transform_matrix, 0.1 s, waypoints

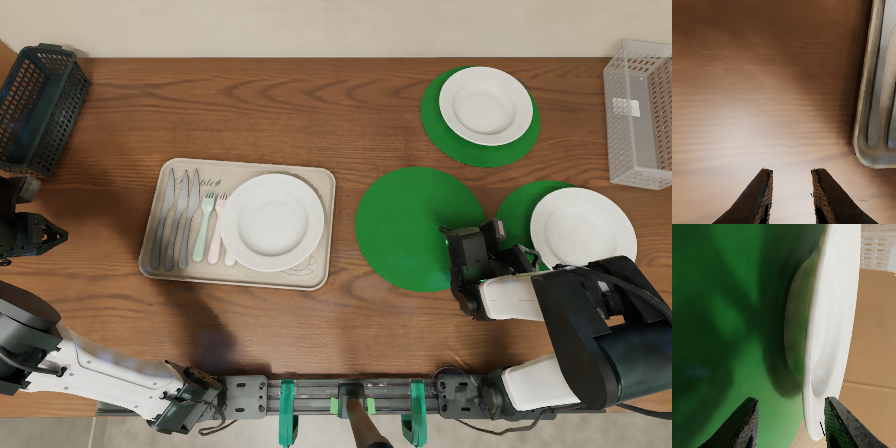R 247 -349 40, 38 -83 -40, 12 -39 91, 33. L 269 523 122, 27 -25 -93, 0 -97 26, 22. Camera 63 34 785, 33 -1 -95, 0 -100 1
right matrix: 0.919 0.119 0.375 0.247 0.391 -0.388 -0.835 -0.349 0.046 0.914 -0.403 0.040; gripper: 0.033
left matrix: 0.962 0.003 0.272 0.269 0.072 -0.967 -0.246 0.523 0.262 0.257 -0.930 0.122; gripper: 0.022

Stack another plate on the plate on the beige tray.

right matrix: 0.918 0.170 0.359 0.254 0.397 -0.377 -0.837 -0.368 -0.007 0.911 -0.413 0.036
left matrix: 0.964 0.002 0.266 0.269 0.068 -0.968 -0.240 0.523 0.257 0.249 -0.934 0.122; gripper: 0.021
